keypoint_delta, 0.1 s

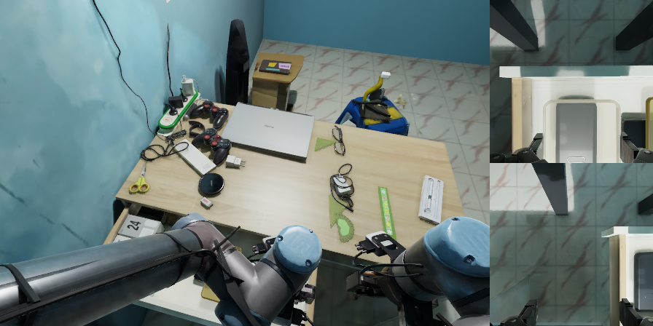R 287 633 130, 0 100 0, -97 0 26, 88. L 88 726 161, 0 100 0, -96 0 26, 81. Camera 762, 0 78 63, 100 -1 0

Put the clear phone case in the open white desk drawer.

R500500500500500500500501500 L500522499515500495484500504
